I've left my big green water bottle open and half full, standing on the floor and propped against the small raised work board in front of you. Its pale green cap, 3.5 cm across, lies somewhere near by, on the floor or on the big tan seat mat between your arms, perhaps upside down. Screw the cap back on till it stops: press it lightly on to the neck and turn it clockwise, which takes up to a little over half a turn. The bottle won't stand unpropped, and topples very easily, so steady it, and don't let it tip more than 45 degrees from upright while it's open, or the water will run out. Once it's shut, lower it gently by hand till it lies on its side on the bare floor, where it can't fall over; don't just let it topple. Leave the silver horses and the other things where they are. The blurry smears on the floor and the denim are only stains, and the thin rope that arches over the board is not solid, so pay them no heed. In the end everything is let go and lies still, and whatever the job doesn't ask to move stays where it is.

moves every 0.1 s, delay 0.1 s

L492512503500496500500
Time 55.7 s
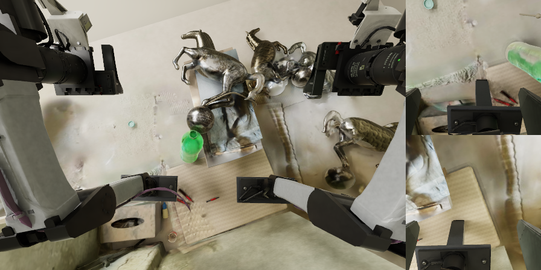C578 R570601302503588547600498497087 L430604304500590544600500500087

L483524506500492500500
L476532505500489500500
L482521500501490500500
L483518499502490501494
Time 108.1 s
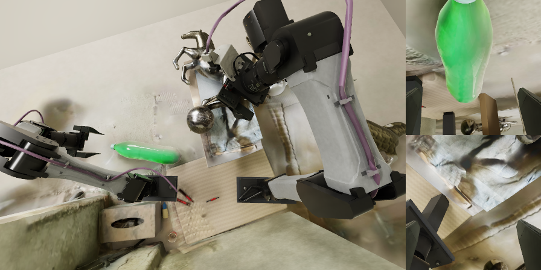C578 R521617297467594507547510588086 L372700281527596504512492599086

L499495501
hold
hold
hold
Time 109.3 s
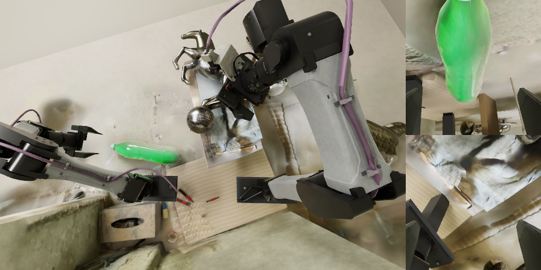C578 R521617297467594507547510588086 L372698281526597505512492599086

hold
hold
hold
hold
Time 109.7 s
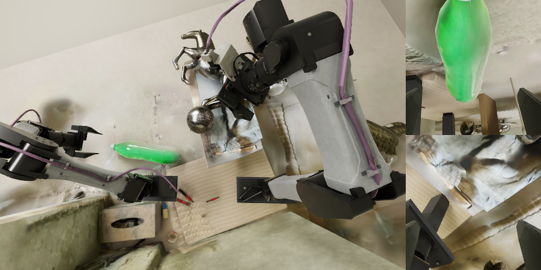C578 R521617297467594507547510588086 L372698281526597505511492599086

done
